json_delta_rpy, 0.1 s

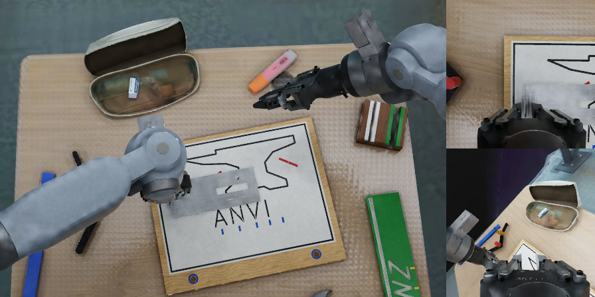R 519 -33 220, 3 77 -64, 67 -49 -56, 22. L 397 142 30, 0 0 -100, 16 -99 0, 17. Camera 110 50 1324, 28 -1 -96, -4 -100 0

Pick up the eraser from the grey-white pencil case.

{"right": {"grip": 0.23}, "left": {"position": {"x": -2.2, "y": 1.3, "z": 9.1}, "rotation": {"roll": 0.1, "pitch": 0.2, "yaw": 0.1}}}
